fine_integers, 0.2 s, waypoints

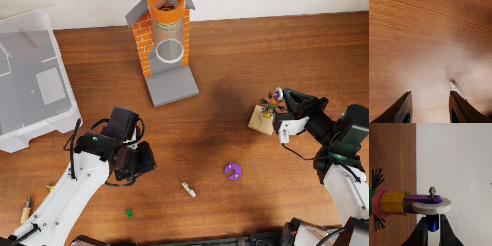R 359 -266 190, 88 41 -24, 26 1 97, 10. L 218 107 99, 3 -36 -93, 25 -90 36, 33. Camera 23 29 893, 37 -3 -93, -8 -100 0
35860,-26558,18988,12056,17046,14158,1025,21809,10667,9907,27457,3622,-258,3292

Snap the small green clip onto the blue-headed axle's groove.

35857,-26556,19000,12032,17038,14157,0,18920,13299,8973,28134,5354,-1338,3182
